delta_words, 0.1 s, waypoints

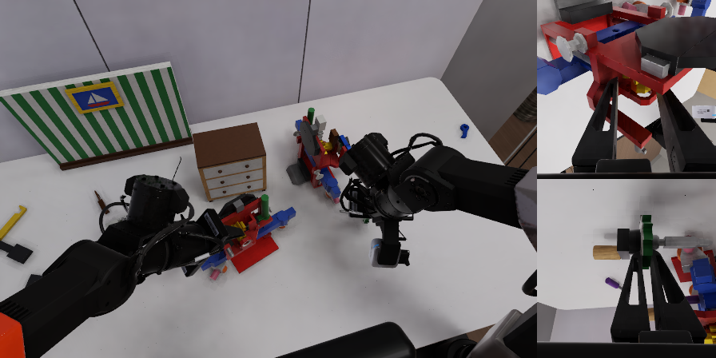R 193 597 300, 3 93 36, -100 0 6, 7. L -59 552 222, 61 70 38, 59 -72 36, 28. Camera 663, 0 85 52, 100 0 0

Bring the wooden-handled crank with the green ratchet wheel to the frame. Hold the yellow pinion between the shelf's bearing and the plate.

R right 16 up 6 near 16 tipnear 6 cw 7 tipleft 3 close 7 L left 15 up 24 near 16 tipaway 1 open 2
